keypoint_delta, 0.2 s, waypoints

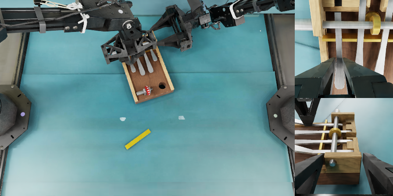R 27 634 401, -94 12 -31, -31 2 95, 45. L -56 631 309, -1 100 -3, 94 2 35, 7. Camera 685, 0 96 28, 100 0 0

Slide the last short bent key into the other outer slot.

R500500498486501540514499456 L498499506495500498509500503
